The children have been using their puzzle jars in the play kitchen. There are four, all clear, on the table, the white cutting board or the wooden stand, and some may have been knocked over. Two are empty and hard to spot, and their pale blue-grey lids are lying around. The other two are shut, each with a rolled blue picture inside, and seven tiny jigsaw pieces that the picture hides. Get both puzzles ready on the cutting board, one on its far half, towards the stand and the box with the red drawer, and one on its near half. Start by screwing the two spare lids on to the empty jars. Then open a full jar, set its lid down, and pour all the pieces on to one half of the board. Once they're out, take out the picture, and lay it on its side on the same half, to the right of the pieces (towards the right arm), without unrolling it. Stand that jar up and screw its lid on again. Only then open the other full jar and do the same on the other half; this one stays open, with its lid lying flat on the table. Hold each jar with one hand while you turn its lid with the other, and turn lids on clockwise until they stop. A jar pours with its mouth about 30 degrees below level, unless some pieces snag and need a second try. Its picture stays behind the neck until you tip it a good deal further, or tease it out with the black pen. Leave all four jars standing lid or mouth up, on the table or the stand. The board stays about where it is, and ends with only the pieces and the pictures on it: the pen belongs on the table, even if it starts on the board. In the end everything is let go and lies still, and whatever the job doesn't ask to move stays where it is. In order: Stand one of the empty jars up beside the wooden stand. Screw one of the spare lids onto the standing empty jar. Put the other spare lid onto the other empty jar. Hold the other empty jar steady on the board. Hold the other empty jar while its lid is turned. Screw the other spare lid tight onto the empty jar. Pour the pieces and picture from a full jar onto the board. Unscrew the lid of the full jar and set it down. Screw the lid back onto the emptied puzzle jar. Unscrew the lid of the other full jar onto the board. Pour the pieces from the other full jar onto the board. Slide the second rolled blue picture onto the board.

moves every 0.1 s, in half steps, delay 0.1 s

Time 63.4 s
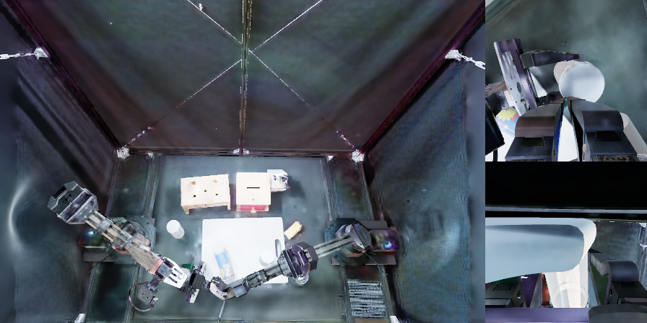C563 R439794274407517532468501405047 L446774273507600498585493448000

R500496506 L471524497503502512500
R500494506 L468524496503504512500
R500494504 L472514494500504511500
R500496504 L474504493499502509500
R498494505 L473494492499502509500
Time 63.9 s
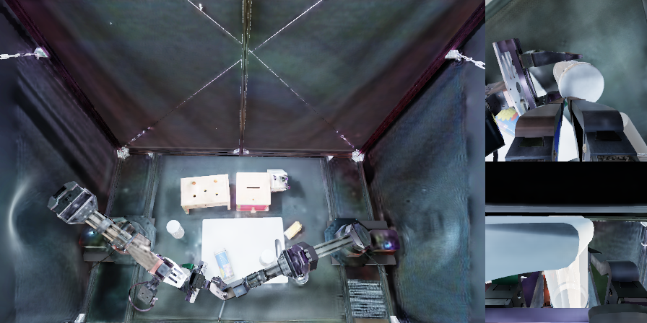C563 R439794275407517533467500406047 L445774273506600498585494448000

R498492505 L477484492499502509500
R498496501 L486486497500502506500
R499494492 L495488498
R501496482 L501492497
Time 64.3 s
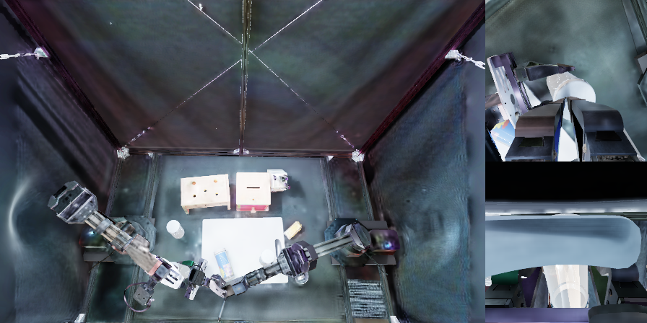C563 R439794278408517534465498406047 L441774273500600500585500447000

R500494485 L502492495
R500496485 L502492495
R500494485 L502492495
R501498491 L502492495
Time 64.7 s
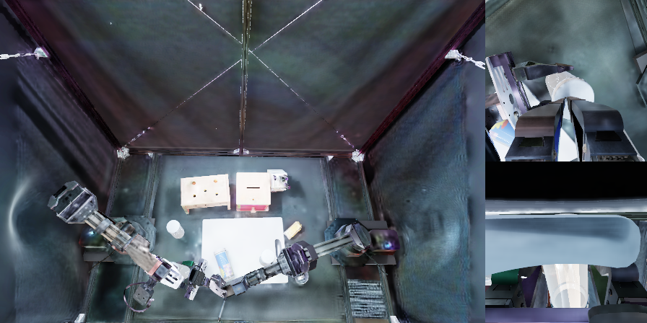C563 R439794277407517534465499406047 L441773273500600500585500447000

R500496494 L502494495
R499496498 L503496497
R500496500
R500496500
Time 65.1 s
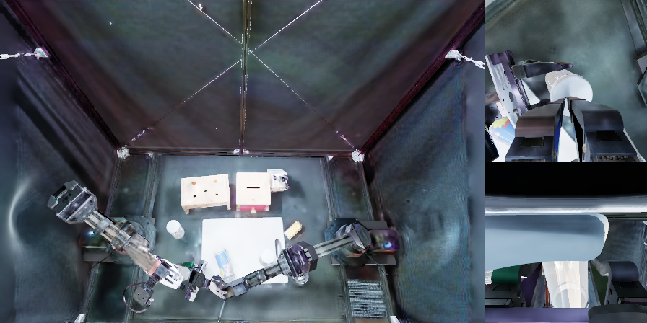C563 R439793276407517533466499406047 L441773273501600499585499447000

hold
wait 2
L498512501501500502500
L494526502503500503500
R500502500500500500517 L495524504
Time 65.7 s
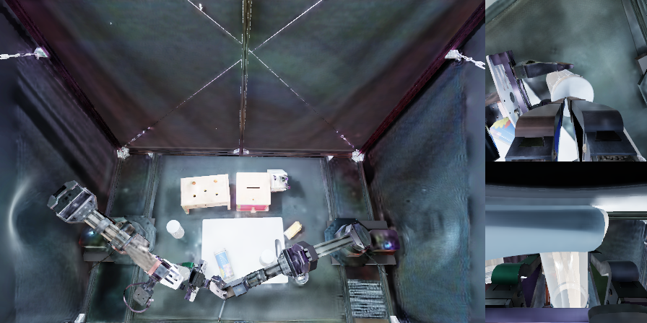C563 R439793276407517533466499406047 L442773272501600498585498447000

R500498500500500500517 L493516505
R501496502500502500512 L493510505503500503500
R501488502 L495508504
R515476494 L495508504
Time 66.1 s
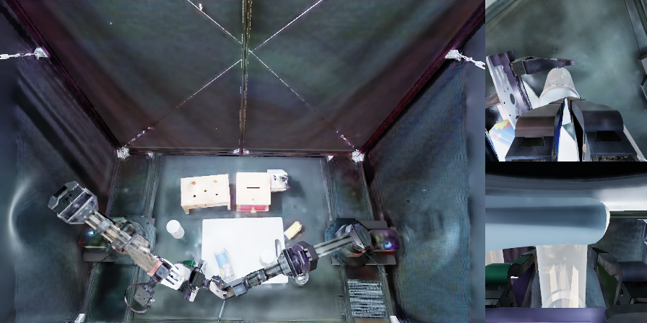C563 R439793276407517534466499406062 L442774272501600498585498447000

R527464491 L495508504
R554466478 L495508504
R576480469 L495508504
R569496474 L495508504
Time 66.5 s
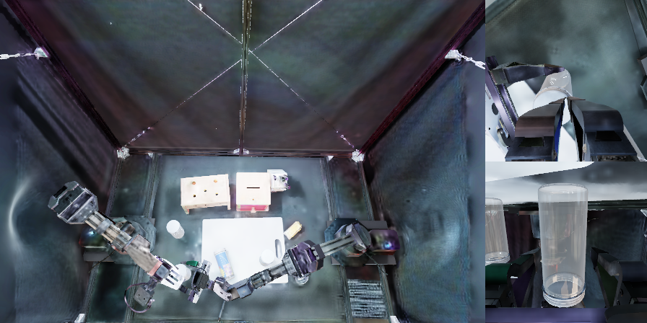C563 R445787274408517534465499406062 L442774272501600498585498447000

R554504478 L495508504
R527512493 L497506503
R510516504 L496506502
R502516506 L496504502
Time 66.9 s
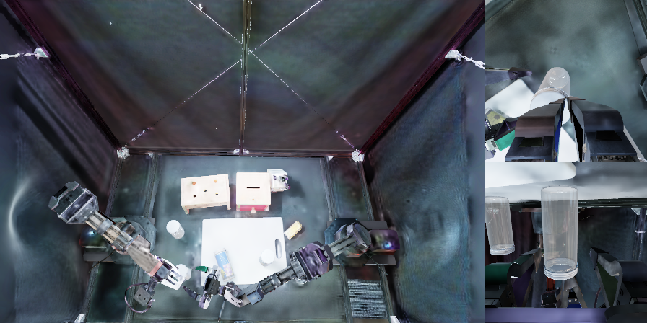C563 R453786270407516533466499406062 L442774272500600499585499447000

R500514506
R500512506
R500514504
R500512506
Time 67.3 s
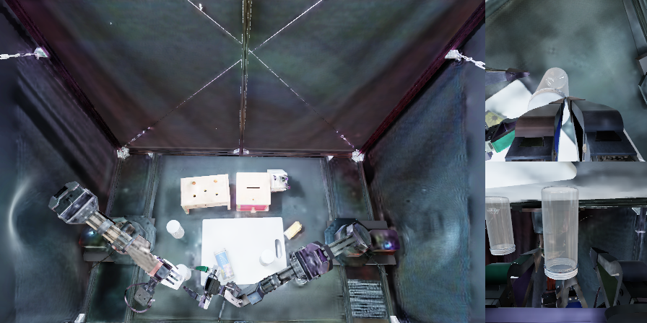C563 R453786270407516533466499406062 L441775273500600500585500447000

R502514504
R500514506
R500514506
R500512506
R502512504
R502512504
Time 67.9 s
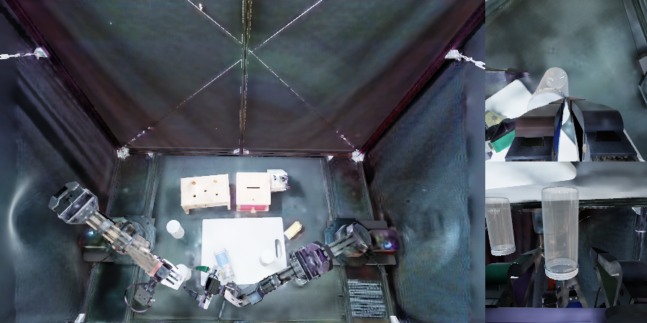C563 R453786270407516534466499406062 L441775273500600500585500447000

R500508500
R500504500
hold
hold
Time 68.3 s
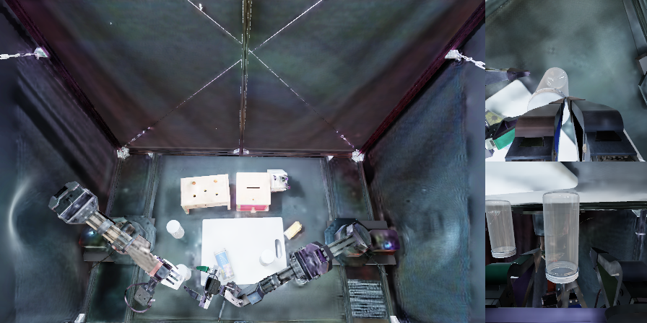C563 R454787270407517534466499406062 L441775273500600500585500447000

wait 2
R490510506 L500498500497500499507
R479524513499498498500
R466522518
R455512522
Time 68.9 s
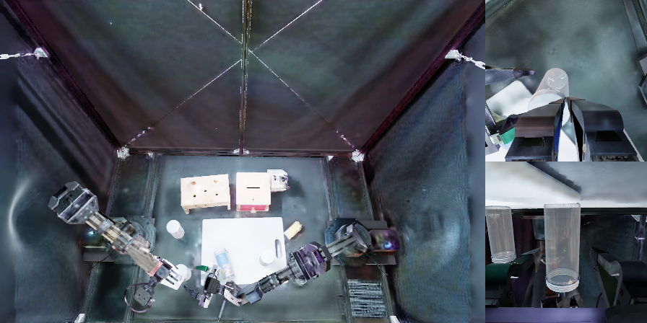C563 R452791271407518533466500406062 L441775272500600499585499447000

R454502521 L503484501499498498500
R457496515 L506468498498494496500
R469492508 L510470498499466498540
R479490502 L519476499500440500540
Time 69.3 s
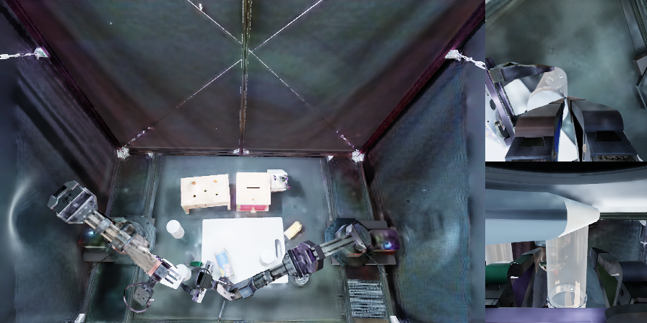C563 R446793275407518533466499406062 L441773273500600499587499450006

R487486501 L526488500502410499540
R492480497 L531494502501388497531
R494482496 L532502504501390497519
R493480499 L532506504499402498507
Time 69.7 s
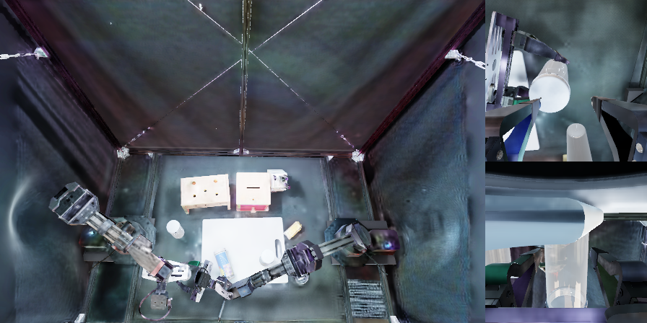C563 R445793275407519533466499406062 L443772273500600500600500506058

R493480499500500504495 L527506504499428498500
R493482499502500504495 L522504502499450498500
R493482499502500504494 L514498498499474498500
R493482499500500504494 L513494499499488498500
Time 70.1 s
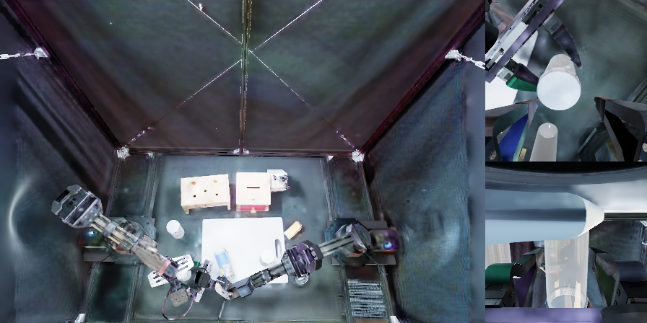C563 R444793275407518533466499406058 L446774274499600500589501546061

R496488500501500502494 L510492498498494496500
R498492501501500502494 L510492498
R500496500500500500494 L510492498
R500496500500500500494 L510492498
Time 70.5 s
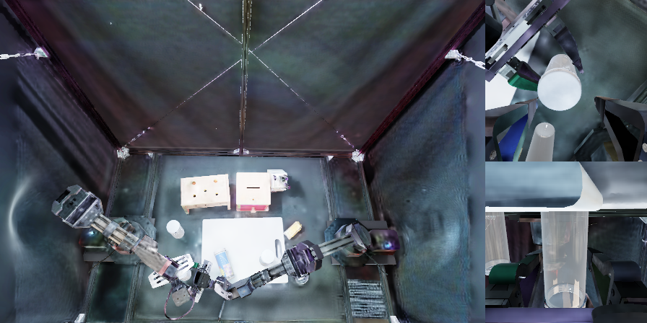C563 R444792275407517533466499406049 L446774274499600500587501549061

R500502500500500500494 L509492501
R500508500500500500494 L509492501
R500506500498500501495 L506494500
R500508500500500500507 L504494500
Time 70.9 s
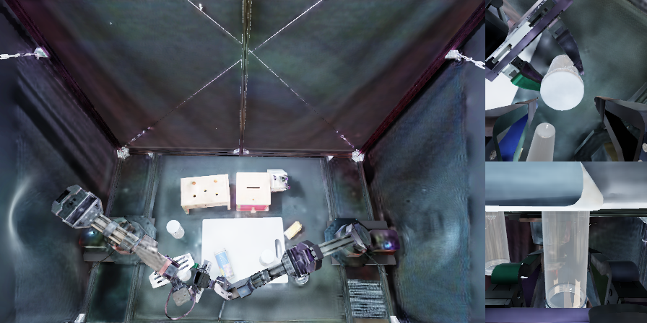C563 R444792275407517533466500406047 L447773274499600500587501550061

R500506500
R499508498
R500506500
R502508499
R501508502
R500508500
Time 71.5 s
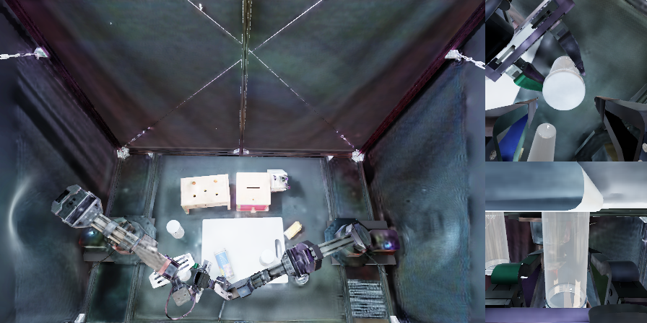C563 R444792275407517533466500406047 L447773274500600500587500550061

R501508502
R501508502
R501508502
R502508499
R501506502
R501506502
R502506499
R502506499 L497518499501500502500
R502506499 L496532500502500504500
R501506502 L493538503
L491538504
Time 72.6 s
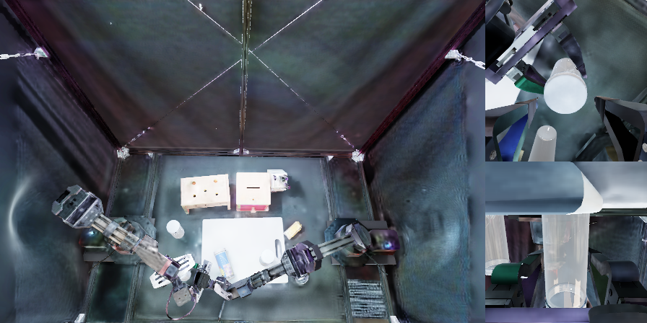C563 R444792275407516533466499406047 L448775274501600499586500550061

L491534504
R502506499 L491532504
L493522503
L493514503
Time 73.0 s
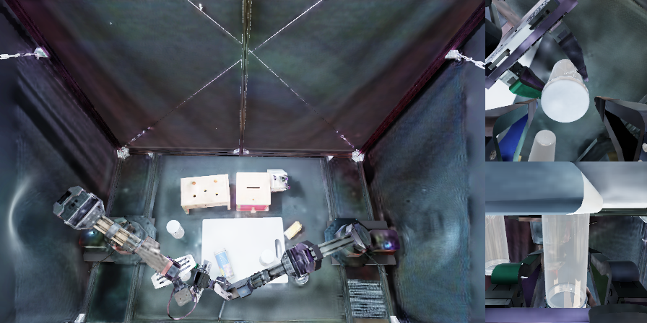C563 R444792275407516533466499406047 L448778274501600499586500550061

L494508500501500502500
L496506500
L496506502501500502460
L496506502501502502460
